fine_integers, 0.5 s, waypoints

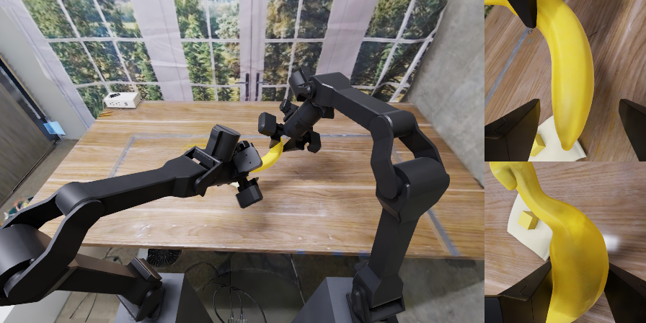R 381 -65 152, 16 43 -89, 2 -90 -43, 29. L 304 12 138, 61 -50 -61, -79 -43 -44, 56. Camera -123 15 626, 68 3 -73, 3 -100 -2
38065,-6462,15226,-26882,172,-2249,2946,30448,1173,13848,22343,-16595,13625,5597

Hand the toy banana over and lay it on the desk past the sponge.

38067,-6466,15226,-26893,188,-2256,0,26647,4578,16580,22322,-16608,13623,8568
